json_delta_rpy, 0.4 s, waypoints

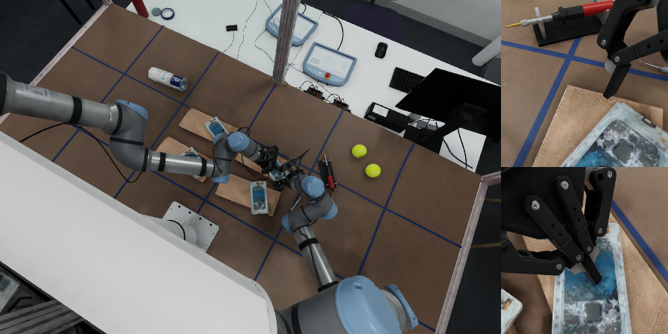R 482 -293 53, 20 37 -91, 89 -46 0, 87. L 512 -232 45, 15 -56 -81, -96 -27 0, 0. Camera 143 -292 1247, 25 13 -96, 48 -88 0

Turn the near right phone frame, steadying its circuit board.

{"right": {"position": {"x": -0.3, "y": -0.2, "z": 37.0}, "rotation": {"roll": 0.1, "pitch": 0.0, "yaw": -0.1}, "grip": 1.00}, "left": {"position": {"x": 1.1, "y": -1.6, "z": 26.2}, "rotation": {"roll": -0.2, "pitch": -0.1, "yaw": -0.1}}}
